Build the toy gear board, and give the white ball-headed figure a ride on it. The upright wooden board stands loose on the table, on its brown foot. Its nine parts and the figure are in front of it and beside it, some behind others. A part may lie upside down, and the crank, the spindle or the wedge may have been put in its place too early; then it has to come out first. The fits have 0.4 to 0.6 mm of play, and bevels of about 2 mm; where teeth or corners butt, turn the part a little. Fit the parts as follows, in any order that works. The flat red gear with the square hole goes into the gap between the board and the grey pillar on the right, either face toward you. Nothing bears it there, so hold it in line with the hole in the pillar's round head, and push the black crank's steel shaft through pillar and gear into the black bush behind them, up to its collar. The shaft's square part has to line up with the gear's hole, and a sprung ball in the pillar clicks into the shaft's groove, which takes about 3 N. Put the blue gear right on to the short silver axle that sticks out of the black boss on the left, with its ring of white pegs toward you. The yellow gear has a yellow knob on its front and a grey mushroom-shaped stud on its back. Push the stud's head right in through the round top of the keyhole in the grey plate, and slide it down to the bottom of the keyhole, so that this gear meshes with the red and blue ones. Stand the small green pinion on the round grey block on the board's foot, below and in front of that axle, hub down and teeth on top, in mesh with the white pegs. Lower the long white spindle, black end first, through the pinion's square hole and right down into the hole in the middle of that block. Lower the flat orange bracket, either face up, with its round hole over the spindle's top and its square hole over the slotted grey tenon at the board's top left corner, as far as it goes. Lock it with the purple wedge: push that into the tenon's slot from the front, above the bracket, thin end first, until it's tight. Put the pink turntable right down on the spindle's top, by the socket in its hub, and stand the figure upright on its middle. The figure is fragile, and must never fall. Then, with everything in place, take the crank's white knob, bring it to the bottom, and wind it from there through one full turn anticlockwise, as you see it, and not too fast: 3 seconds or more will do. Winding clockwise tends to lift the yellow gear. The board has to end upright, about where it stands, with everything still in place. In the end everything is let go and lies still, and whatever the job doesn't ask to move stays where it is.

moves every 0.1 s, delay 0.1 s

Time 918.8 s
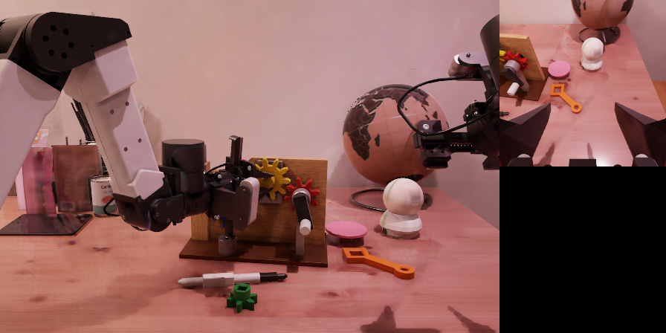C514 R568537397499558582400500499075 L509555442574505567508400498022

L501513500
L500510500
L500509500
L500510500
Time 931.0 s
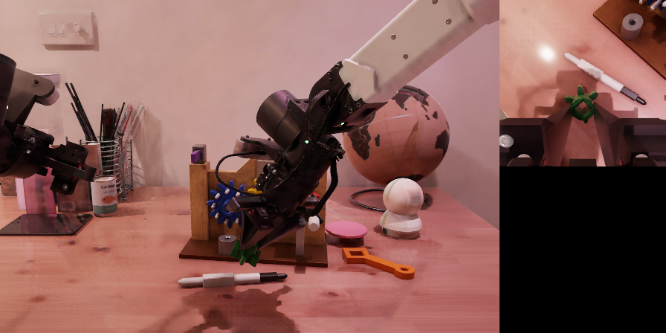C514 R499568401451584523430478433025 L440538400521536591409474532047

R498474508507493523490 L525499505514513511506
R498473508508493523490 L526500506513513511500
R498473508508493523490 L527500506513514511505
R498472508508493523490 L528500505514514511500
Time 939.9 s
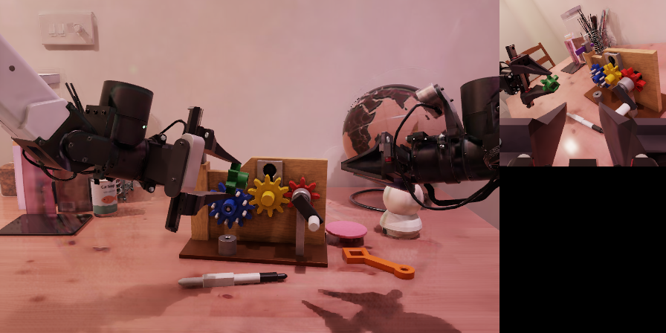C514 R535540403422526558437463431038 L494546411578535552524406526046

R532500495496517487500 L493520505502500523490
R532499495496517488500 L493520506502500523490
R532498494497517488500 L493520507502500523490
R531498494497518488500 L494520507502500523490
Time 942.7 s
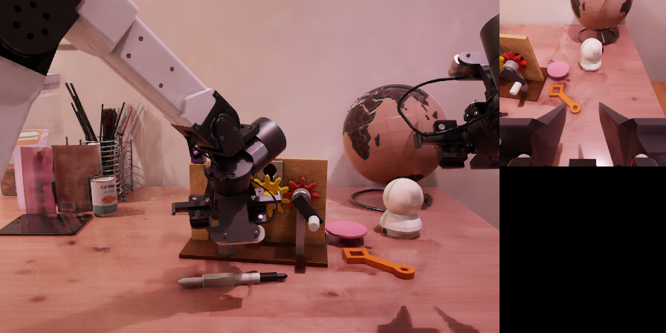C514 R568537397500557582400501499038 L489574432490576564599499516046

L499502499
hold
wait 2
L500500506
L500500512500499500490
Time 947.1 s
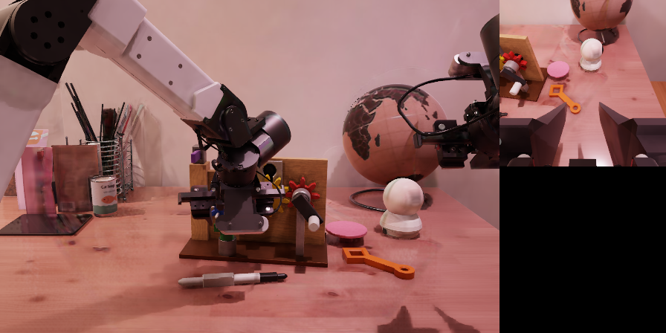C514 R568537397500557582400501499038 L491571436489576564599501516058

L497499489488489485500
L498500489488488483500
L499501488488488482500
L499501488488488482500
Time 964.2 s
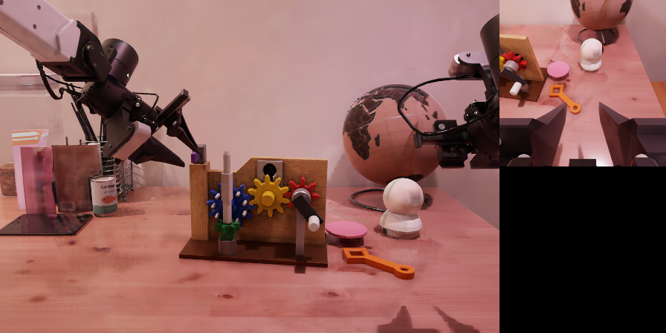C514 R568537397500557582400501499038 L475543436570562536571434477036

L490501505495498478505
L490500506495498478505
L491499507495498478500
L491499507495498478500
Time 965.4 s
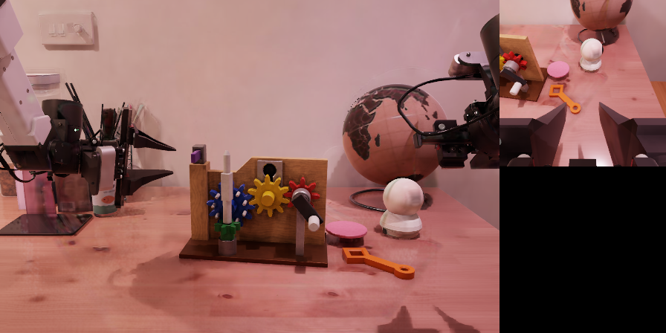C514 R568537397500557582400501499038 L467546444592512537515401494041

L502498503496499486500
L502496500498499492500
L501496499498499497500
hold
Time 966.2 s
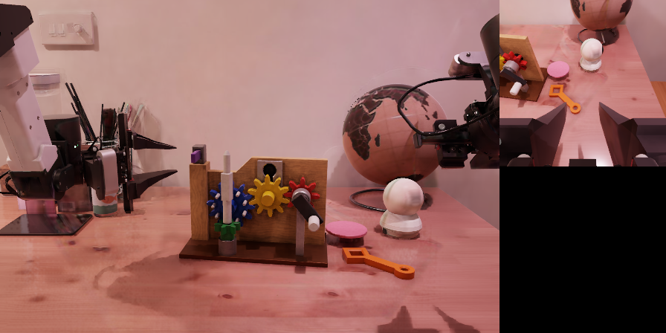C514 R568537397500557582400501499038 L467545445593500537501400499041

hold
hold
L506501503
L511500505
L513500507
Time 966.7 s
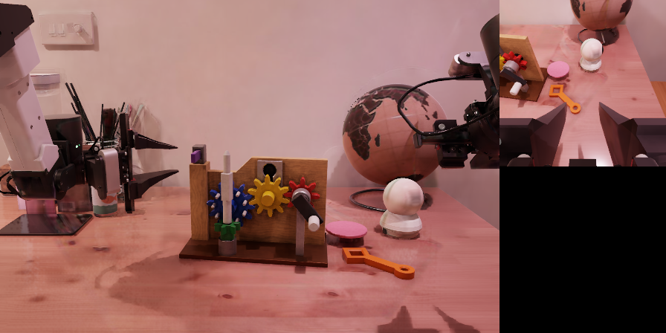C514 R568537397500557582400501499038 L469545445593500538501400499041

L510501507
L506501505
L506500504
L506500504
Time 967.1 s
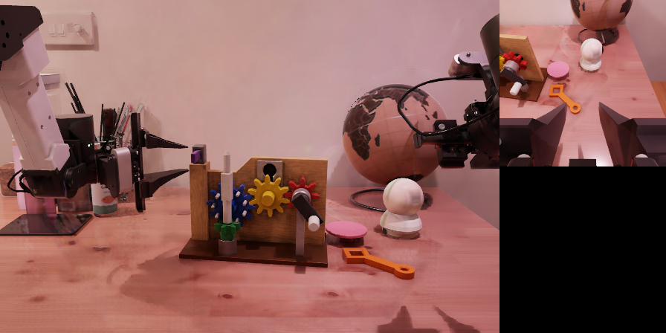C514 R568537397500557582400501499038 L472545447593501538501400500041

L507501505
L507501505
L504500503
L502500502
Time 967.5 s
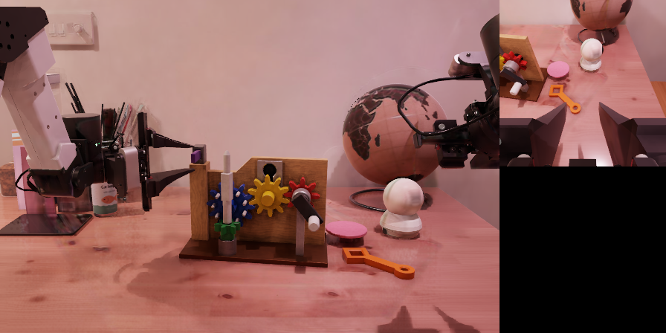C514 R568537397500557582400501499038 L475545448593501538501400500041

hold
L500500502501500500460
L500500501501500500460
L500500501501500500474
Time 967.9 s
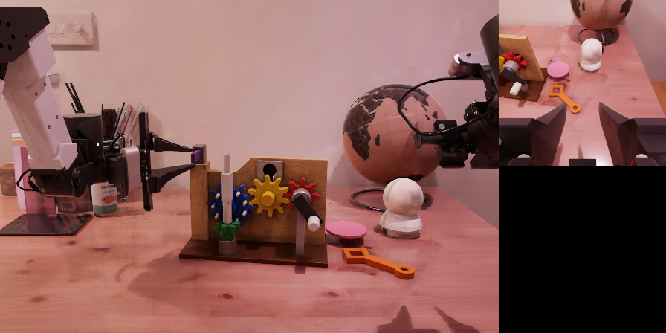C514 R568537397500557582400501499038 L475545448593501538501400500022

L500499501501500500484
L500499501501500500484
L500500500501500500484
hold
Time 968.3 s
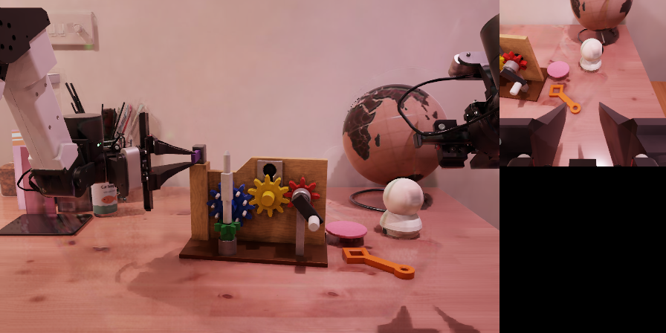C514 R568537397500557582400501499038 L475545448593500538501400500017

hold
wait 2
L499500496
L499499493
L498499488
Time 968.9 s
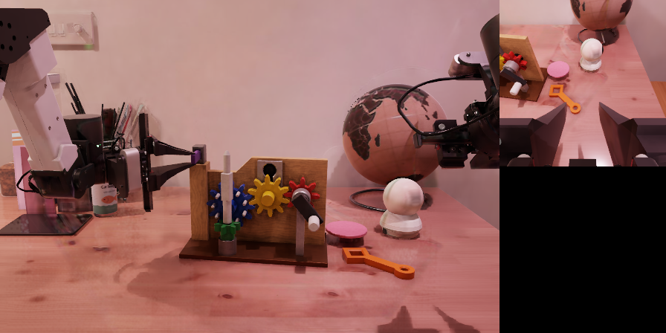C514 R568537397500557582400501499038 L475545447593500538501400499017

L498498484
L497498479
L497498477
L496498478501500501490
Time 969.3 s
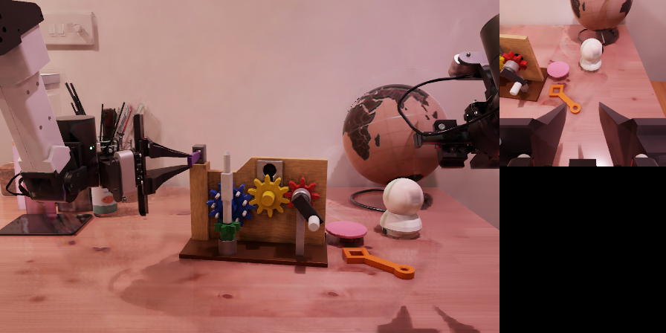C514 R568537397500557582400501499038 L474545441592500538501400500017

L496498479501500503490
L495502483501499510490
L495508487500499516490
L494515492499498520490
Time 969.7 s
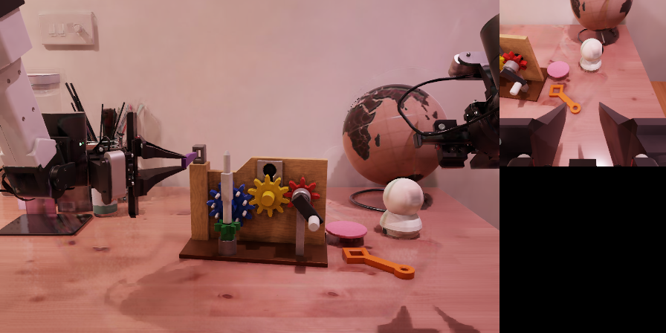C514 R568537397500557582400501499038 L473544434592506539508400497017

L493520495499498522490
L492520498500498522490
L492520499500499522490
L492520500500499522490
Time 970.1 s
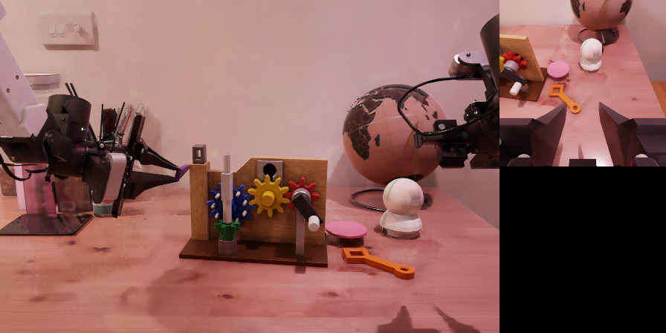C514 R568537397500557582400501499038 L470550433586530542534406497017

L492519500501499522490
L492520501501499522490
L492519502501499522490
L491519503500499522490
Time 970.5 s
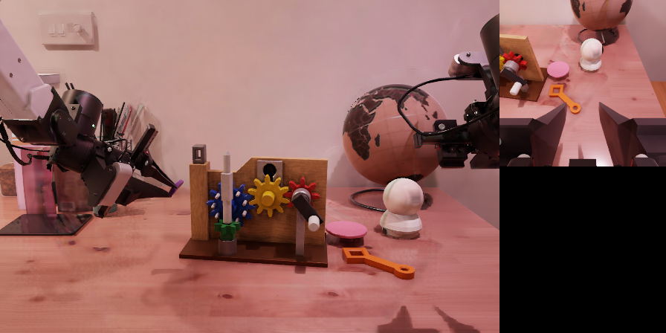C514 R568537397500557582400501499038 L467557434574552544559419496017

L491520503500499522490
L491521504500499522490
L491521504501499521490
L491521505501498521490
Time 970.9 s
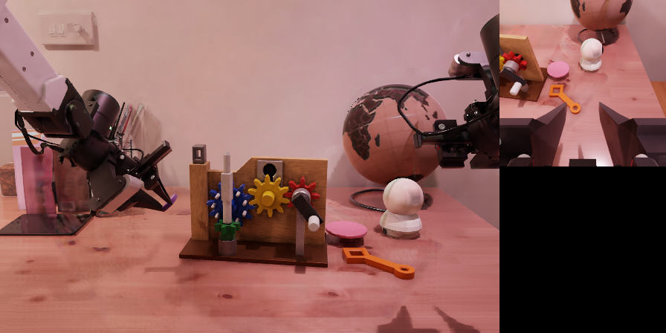C514 R568537397500557582400501499038 L465565435556569545579439496017

L491520506501498522490
L491520506501498522490
L491521506501499522490
L491522505500499521490
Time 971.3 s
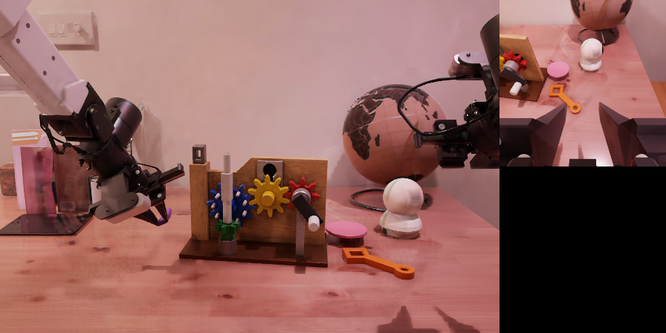C514 R568537397500557582400501499038 L462573438534581548593463497017

L491521506500498521490
L492520505501498520490
L494517503501499518490
L495513503501499514490
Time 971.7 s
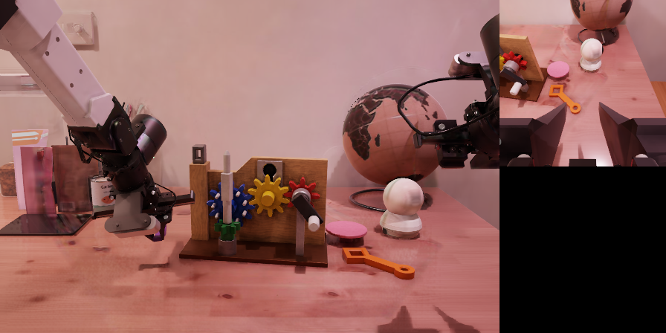C514 R568537397500557582400501499038 L459582439512586549599487498017

L497509503501499509490
L498508501500500505490
L499507501500500503490
L499507501500500503490
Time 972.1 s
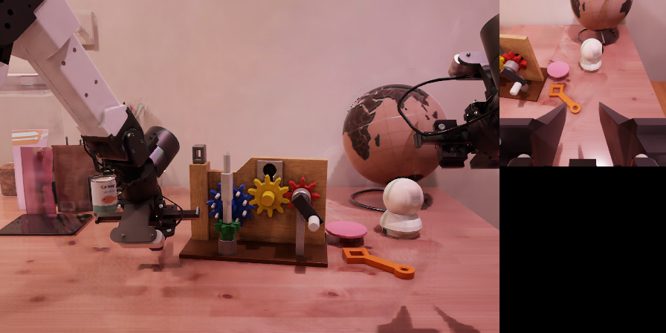C514 R568537397500557582400501499038 L458586440503587550600498499017

L500505500
L500505500
L500506500
L500506500
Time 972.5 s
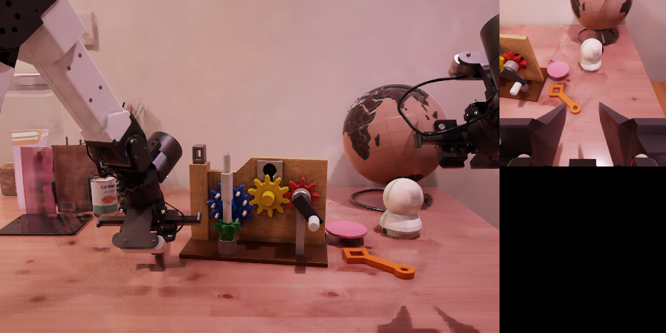C514 R568537397500557582400501499038 L458588440501586551600500499017

L499503499
L499501498
L499501498
L499501498
L499501498
L499501498
L499501498
L499501498
L500501499500500500514
L500500500500500500514
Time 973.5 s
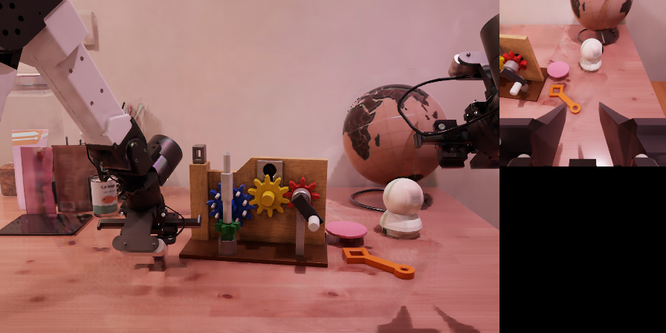C514 R568537397500557582400501499038 L458589441501586551600500499017

L500500500500500500511
hold
hold
hold
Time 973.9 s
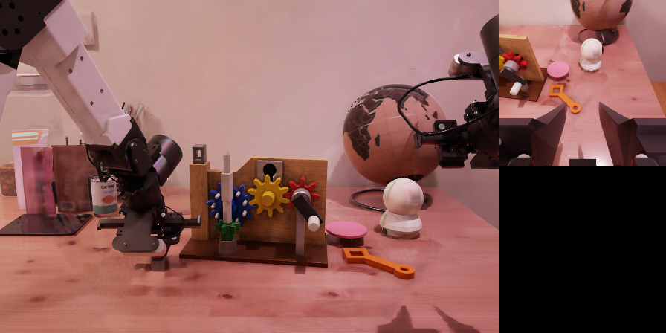C514 R568537397500557582400501499038 L458589440501586551600500499029

R498507505498494499500 L500486497
R496513510497488498500 L500473494
R491522517497483498500 L500471495501496496500
R488527521497481498500 L500479497501493492500
R489522519498484498500 L500488498500492492500
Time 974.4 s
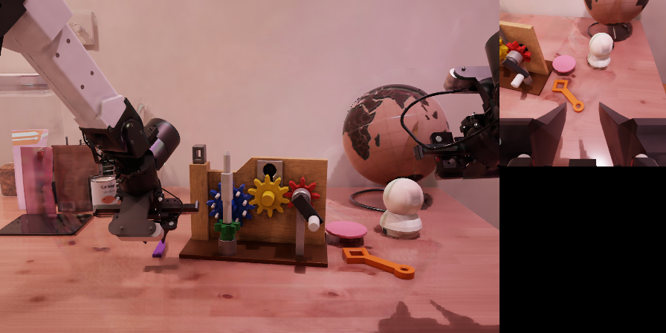C514 R567543401490561578401501486038 L458581438501586551600498501029

R490521520499484498500 L500490497500491491500
R490524522499484498500 L500490495500490489500
R489527521499484498500 L499490495500489488500
R489526522499484499505 L499491495500489488500
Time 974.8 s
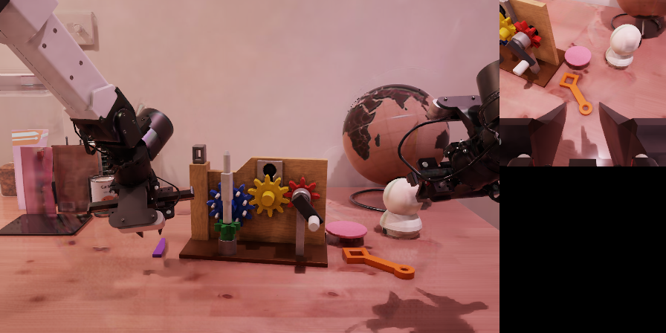C514 R564553409477565572405502468038 L456577437503586551599489513029

R489526523499484499505 L499491495500489488500
R489527523499484498500 L499490495500489488500
R489526523500484498500 L499490495501489488500
R489528523500484499500 L499490494501489487500
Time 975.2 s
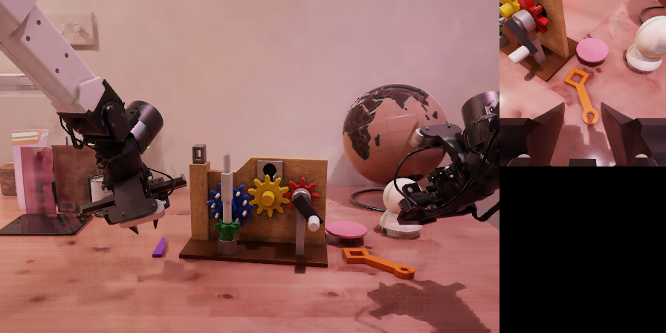C514 R560565417465568564413501451042 L455574435507586551594477526029

R489529522499484499500 L499490495501489487500
R492517513500489499500 L501492499501493491500
R492518510500489499500 L501492498501492491500
R491526513499487500500 L500490496501491489500
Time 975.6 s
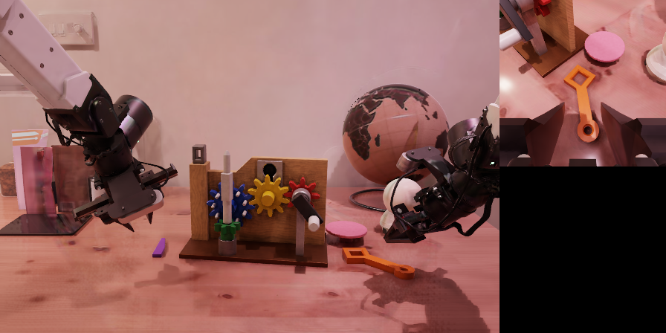C514 R558574424457570557422502438042 L453572433509585552587467537029

R490534514497485499500 L499489495501489488500
R493521507498489500500 L498488493501487485500
R495507501500494500500 L497486491501485483500
R496502497 L496485492502484482500
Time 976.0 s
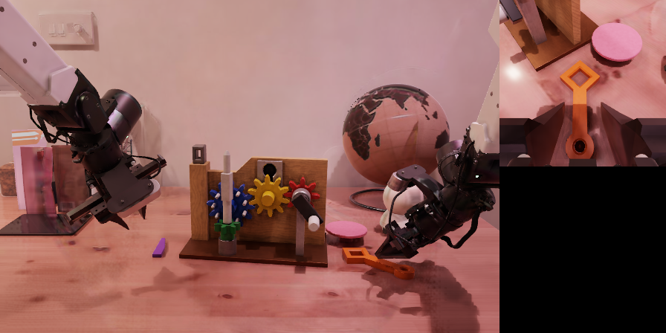C514 R556583429451572549431502428042 L451569430512583554575457549029

R497502497 L497485492502484482500
R498502497 L496485491501484482500
R498502497 L497484492501483482500
R498502497 L496485491501483482500
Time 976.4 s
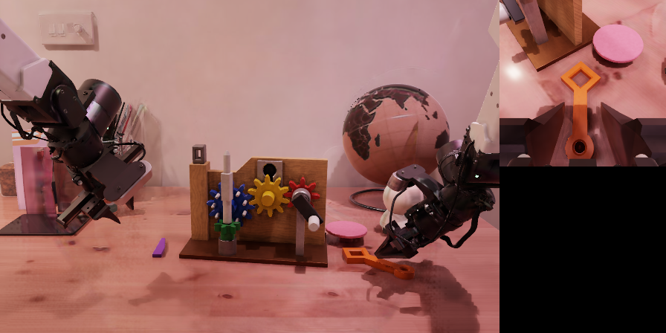C514 R556582429450572549431502427042 L448564426516580558554444563029

R498502498 L496486490501484481500
R499501498 L496485490501484481500
L496485490501484482500
L496485490501483482500
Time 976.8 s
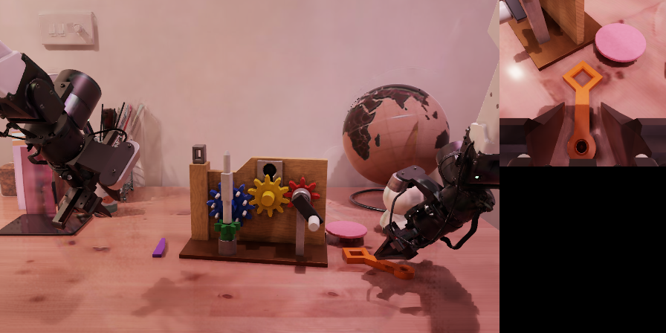C514 R555583428450572548432501427042 L445560422519577562528436571029

L495485490501483482500
L495485490501484481500
L495486490501484481500
L496486490501484481500
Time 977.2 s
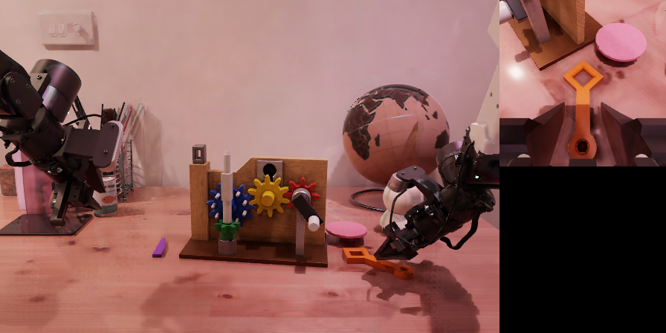C514 R555583428449572548432501427042 L441555417519573566499433574029

L496485491502484482500
L495485491502483482500
L495485491502483482500
L493486491501483482500
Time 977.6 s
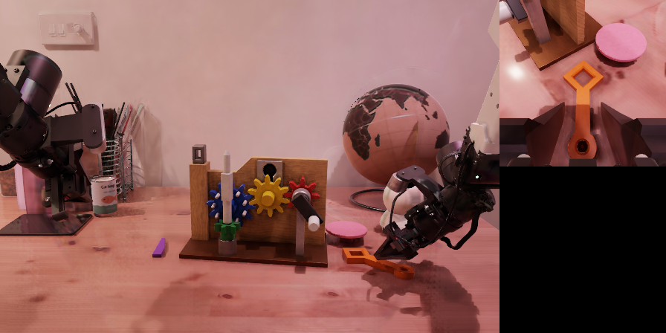C514 R555583428449572548432501427042 L439551413519568570471435571029

L493486491501483482500
L493486491502483482500
L493485491502483483500
L493485491502483483500
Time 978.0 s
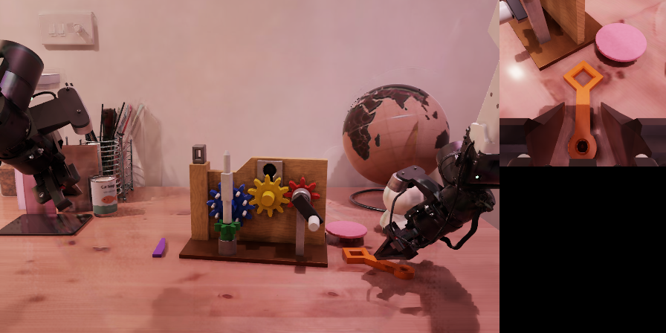C514 R555583428449572548432501427042 L435547409517565574445444562029

L493486491502483483500
L493486491502482483500
L492486492502482483500
L493486492502483482500
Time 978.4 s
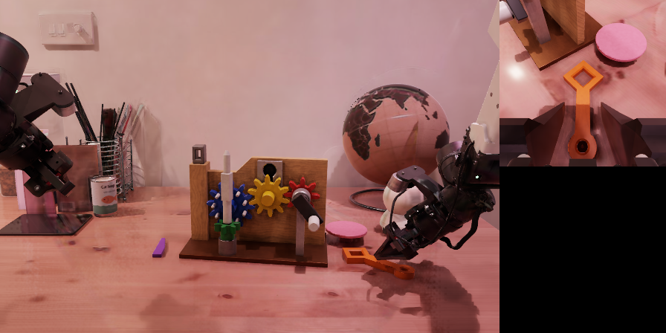C514 R555583428449572548432501427042 L432544405513563577424457548029

L493486493503483482500
L496488497503489488500
L496488498503489489500
L497486497503489489500
